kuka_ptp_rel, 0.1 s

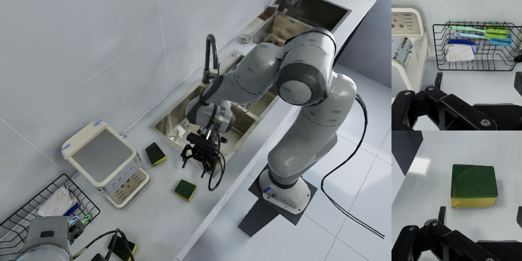R joints -19 6 30 -158 75 131 24, 299 -89 236, -15 75 -64, 98 19 0, 87. L joints 2 -63 9 -160 6 125 7, 349 368 564, 47 2 -88, -1 100 1, 88. Camera 36 207 1236, 33 -40 -85, -77 -64 0

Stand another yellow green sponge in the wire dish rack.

R: PTP_REL {A1 0.81, A2 1.38, A3 0.58, A4 0.18, A5 1.74, A6 1.27, A7 -1.02}
R: GRIP(87.3)
